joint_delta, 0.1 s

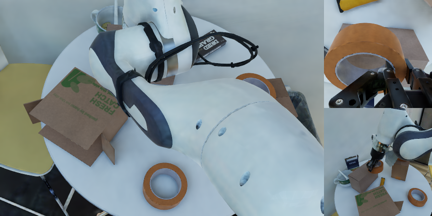R joints -3 11 16 -104 -9 137 15, 691 134 194, 37 2 -93, -3 100 1, 21. Camera 152 183 824, 50 -14 -85, -7 -99 12

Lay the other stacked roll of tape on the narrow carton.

R523587493623459459534479
